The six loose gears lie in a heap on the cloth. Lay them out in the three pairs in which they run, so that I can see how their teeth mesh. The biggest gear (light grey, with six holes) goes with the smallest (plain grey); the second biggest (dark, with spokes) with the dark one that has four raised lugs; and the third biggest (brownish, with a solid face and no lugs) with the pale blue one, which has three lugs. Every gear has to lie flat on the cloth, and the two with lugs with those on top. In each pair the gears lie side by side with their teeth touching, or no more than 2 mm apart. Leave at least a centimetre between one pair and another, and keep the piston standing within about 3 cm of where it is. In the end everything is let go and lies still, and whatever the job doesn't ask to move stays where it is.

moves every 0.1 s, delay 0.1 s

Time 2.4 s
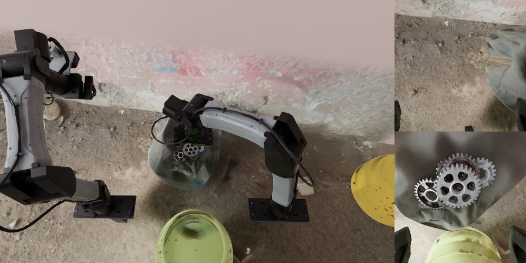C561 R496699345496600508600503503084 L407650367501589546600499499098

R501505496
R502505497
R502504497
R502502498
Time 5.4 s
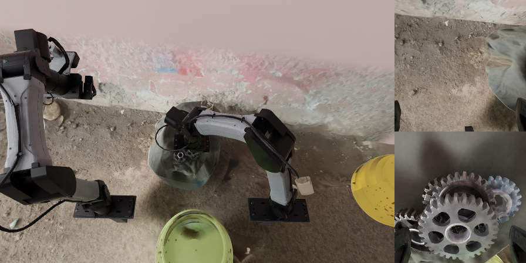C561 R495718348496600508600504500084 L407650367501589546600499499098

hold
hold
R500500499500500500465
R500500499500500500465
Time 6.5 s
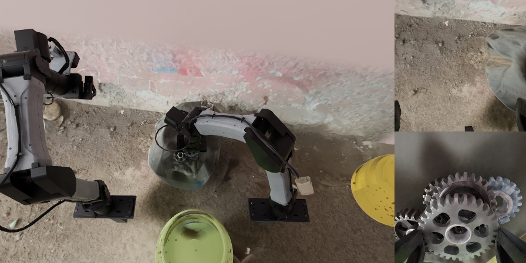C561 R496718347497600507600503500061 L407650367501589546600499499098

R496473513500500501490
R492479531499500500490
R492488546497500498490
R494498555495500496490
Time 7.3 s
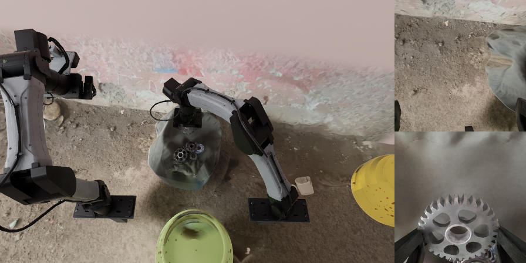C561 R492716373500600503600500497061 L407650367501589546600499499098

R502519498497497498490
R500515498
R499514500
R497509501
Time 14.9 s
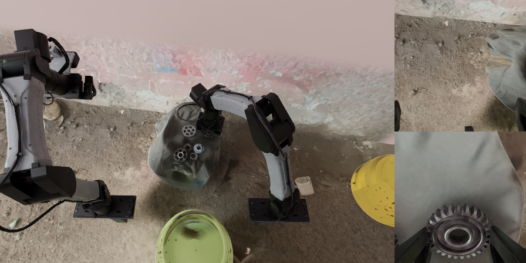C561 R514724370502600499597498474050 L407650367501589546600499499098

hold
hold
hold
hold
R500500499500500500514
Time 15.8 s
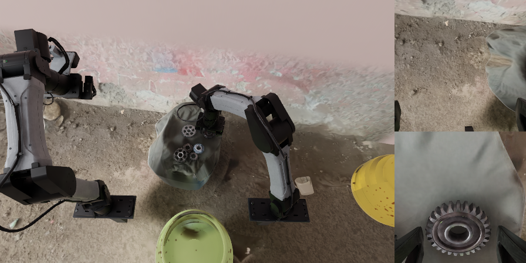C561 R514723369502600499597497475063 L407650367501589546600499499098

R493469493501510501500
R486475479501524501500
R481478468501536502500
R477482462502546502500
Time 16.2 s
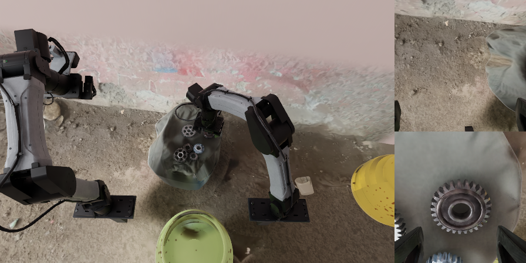C561 R510719365503600498592497462063 L407650367501589546600499499098

R478487459501552502500
R483491470501545502500
R488494481501538503500
R493501493502526503500
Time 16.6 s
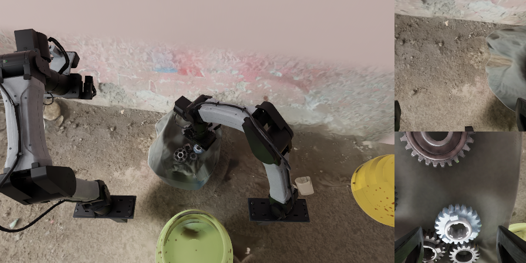C561 R503719352504600497571495430063 L407650367501589546600499499098

R497508499502517503500
R498510502502510503500
R498510503502506503500
R497507503501504503500
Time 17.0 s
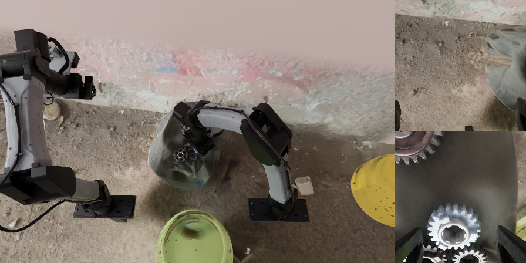C561 R503723351503600498562497422063 L407650367501589546600499499098

R498504503501503502500
R499502502500503501500
hold
R502501500
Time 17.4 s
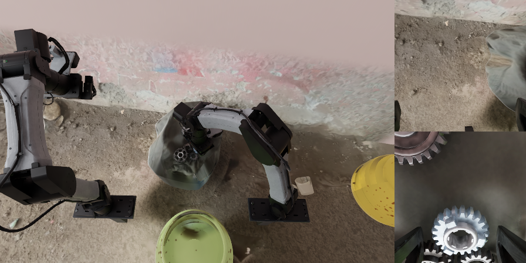C561 R502724352501600500562499421063 L407650367501589546600499499098

R502501500
R502501500
R502501499
R501501499
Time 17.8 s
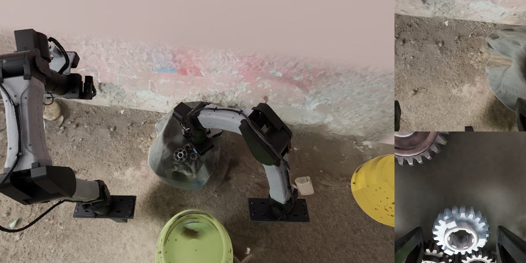C561 R502724352501600500561499421063 L407650367501589546600499499098

R501501499
R501501499
hold
hold
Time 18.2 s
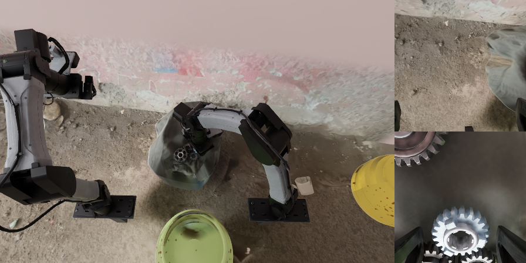C561 R502724352501600499560499420063 L407650367501589546600499499098

hold
hold
hold
hold
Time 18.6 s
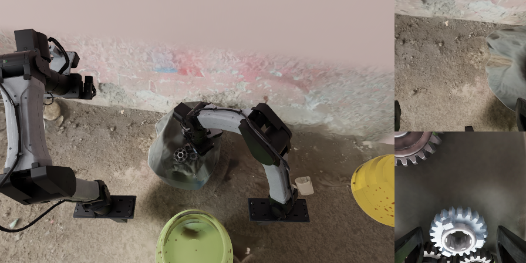C561 R502724352501600498560498420063 L407650367501589546600499499098

hold
R500500501500500500467
R499500501500500500467
R499500501500500501483
R500500500500500500487
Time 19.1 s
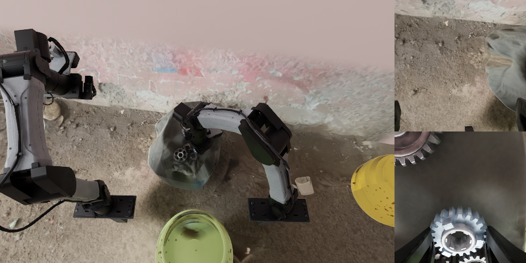C561 R502724352501600498560498420044 L407650367501589546600499499098

R500500501500500500487
R500500501501500500487
R500483501
R500466500
R501467503501495501490
R502473506501491501490
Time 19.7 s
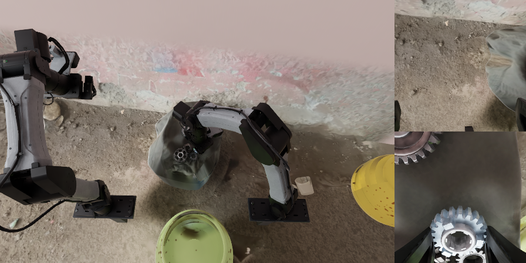C561 R501721352502600497560496420044 L407650367501589546600499499098

R508480511502478501490
R511483517502468502490
R509488518502468503490
R505493515503472503490
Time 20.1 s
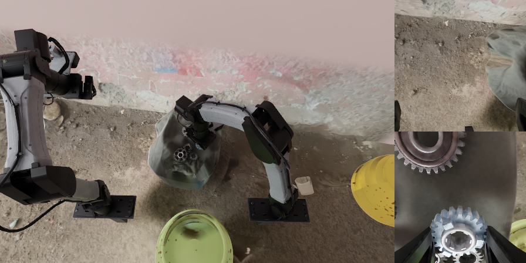C561 R506719356504600496575495435044 L407650367501589546600499499098

R500501508503480503490
R496509504503487503490
R496513502502492502490
R497515501502495502490
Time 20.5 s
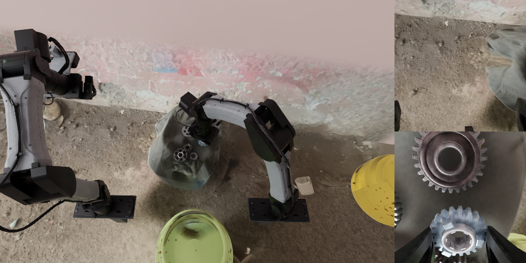C561 R507721358503600498584496446044 L407650367501589546600499499098

R497510501502497502490
R496505501502498502490
R496501502502498502490
R496500501
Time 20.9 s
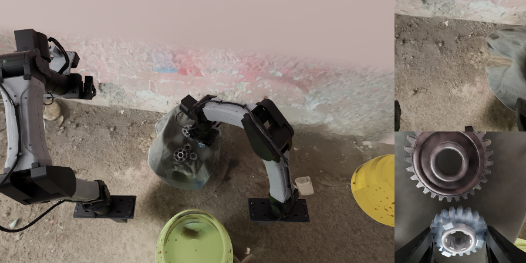C561 R507723358502600498585497447044 L407650367501589546600499499098

R497500501
R497500500
R498500500
hold
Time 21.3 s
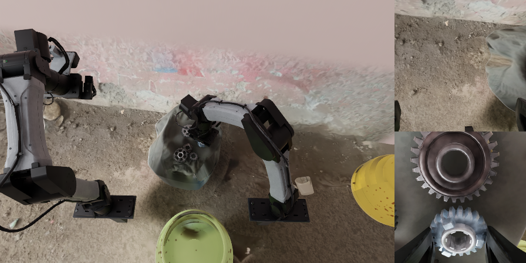C561 R507724358502600499585498448044 L407650367501589546600499499098

hold
hold
R499498500
hold
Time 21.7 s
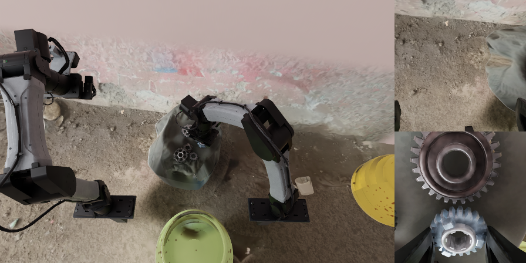C561 R506724358501600499586498448044 L407650367501589546600499499098

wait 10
R500501501
R501504502
R503504506
R505504509
R506501510
R506499510
R504499508
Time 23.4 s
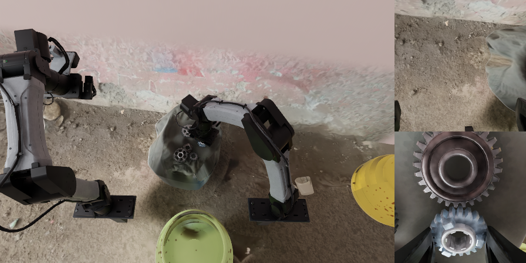C561 R508724359501600499586499449044 L407650367501589546600499499098

R502499506
R500499505
R500499505
R500500504
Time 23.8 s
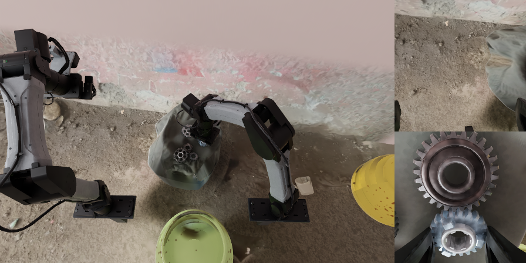C561 R508723361501600499586499449044 L407650367501589546600499499098

R501502502
R502503501
R501503500
R501503500
R501503500
R500503500
R500502500
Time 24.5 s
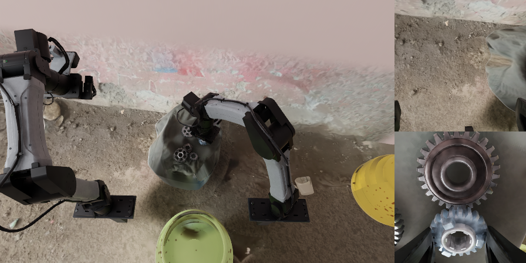C561 R508723361501600499586499449044 L407650367501589546600499499098

hold
hold
hold
R500500500500499500514
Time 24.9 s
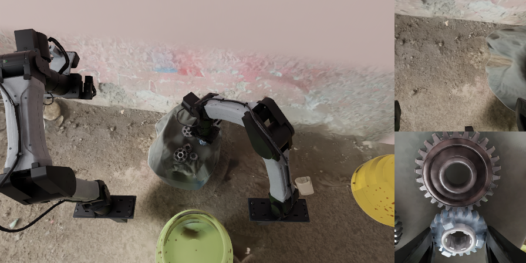C561 R508724361501600499586499449044 L407650367501589546600499499098

R500499500500499500514
R500485500500500500511
R501471499
R495468494501502498522
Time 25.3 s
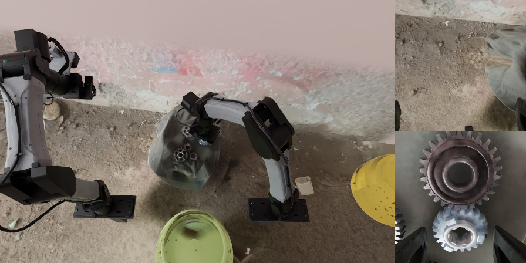C561 R507721362501600499586498449057 L407650367501589546600499499098

R490469487503503498522
R474476472508508495511
R459480458513512493500
R448483452517515492500
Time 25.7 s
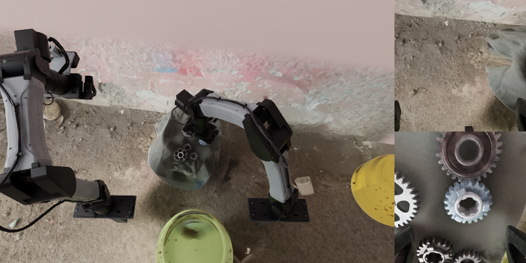C561 R500716356506600503585497447078 L407650367501589546600499499098

R447489454518519492500
R466502469515520492500
R485512481512519491500
R506521497508515492500
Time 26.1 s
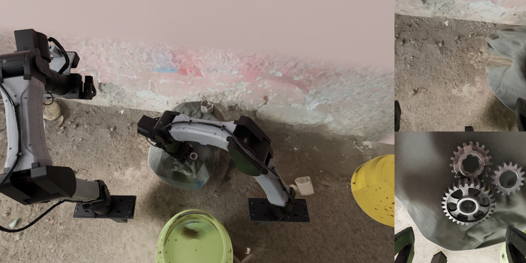C561 R480714341510598517579502439078 L407650367501589546600499499098

R512525507506511495500
R511524509504506497500
R510525508503504498500
R506519506502503498500
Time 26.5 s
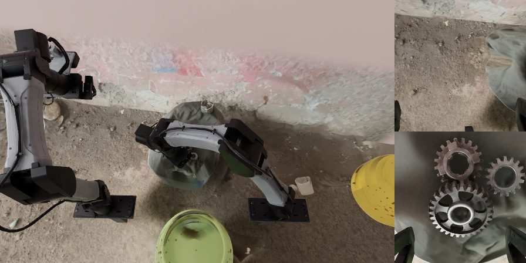C561 R483719343515597519575501433078 L407650367501589546600499499098

R505514504502502498500
R504510502502502498500
R505507502
R506507501
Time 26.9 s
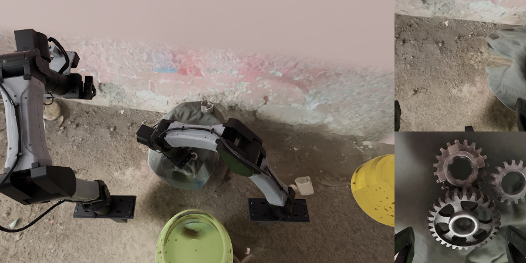C561 R482721343515597519574502433078 L407650367501589546600499499098

R506507501
R506507501
R506506501
R504504500
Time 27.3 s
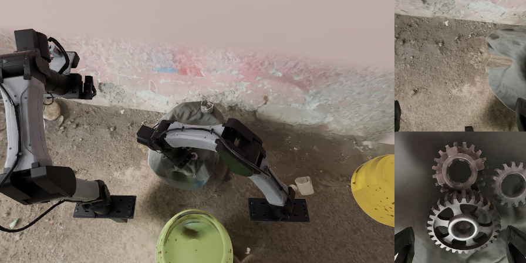C561 R483722344516597520573502432078 L407650367501589546600499499098

R502502500
hold
hold
hold
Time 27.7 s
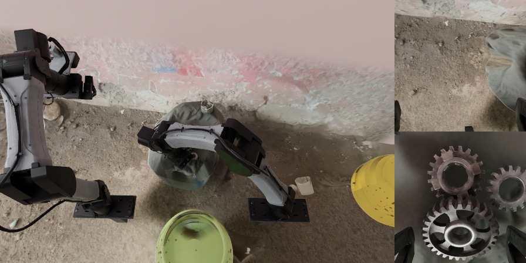C561 R484723344517596521573502432078 L407650367501589546600499499098

R500500499500499500466
R500500499500499500466
R500500499500499500482
R500499500500499500488
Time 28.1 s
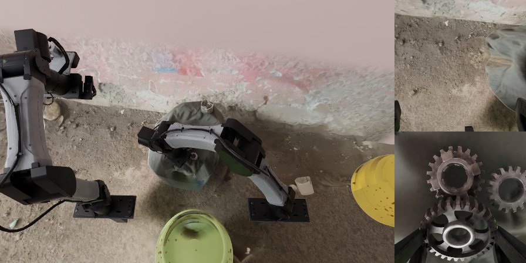C561 R484723344517596521573502432057 L407650367501589546600499499098

R500499500500500500488
R500499500500500500488
R498485497
R496471493
R495472495497498502490
R492475496495496504490
R490482497486490508490
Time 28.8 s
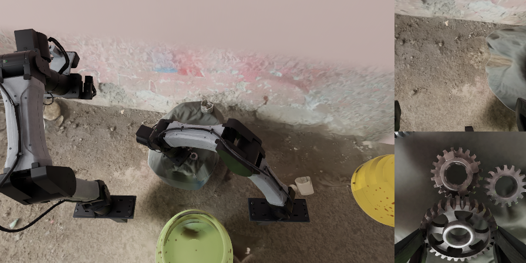C561 R483720343518596520574500432057 L407650367501589546600499499098

R487483497479484513490
R485487499480485514490
R485492499484487514490
R483498495490490512490
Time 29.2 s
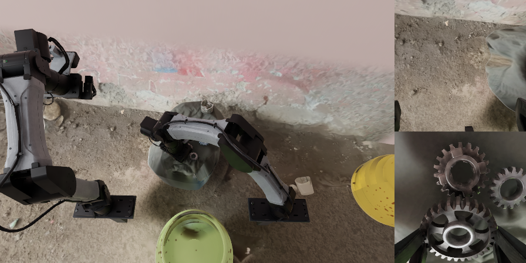C561 R483720344510599504580494440057 L407650367501589546600499499098

R484505493494493510490
R487508493496495507490
R490509495497497505490
R491508495497498505490
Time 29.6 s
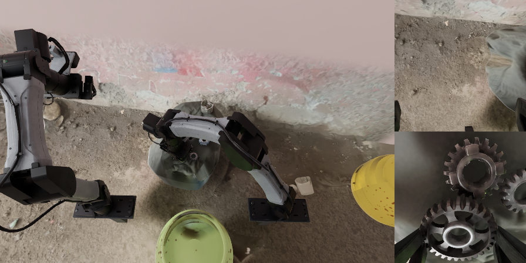C561 R482722344506600502583496444057 L407650367501589546600499499098

R491508495497498505490
R491508495497498505490
R491508495496498504490
R491508495496498504490
